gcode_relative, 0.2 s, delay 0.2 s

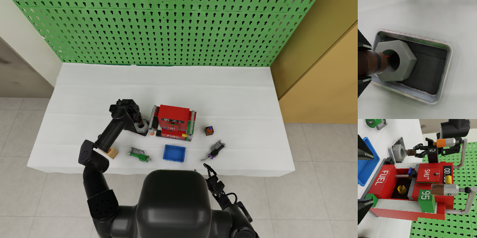R 250 -135 206, 81 56 -17, 57 -82 0, 54. L 560 266 138, 1 -16 -99, 100 -6 2, 38. Camera 70 -6 1249, 42 0 -91, 5 -100 2

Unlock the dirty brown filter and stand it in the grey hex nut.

T1 G91 G1 X0.0 Y0.0 Z0.0 A0.0 B0.0 C0.0 S53.0
T2 G91 G1 X-0.1 Y-0.5 Z-14.3 A0.0 B0.0 C0.0 S0.0
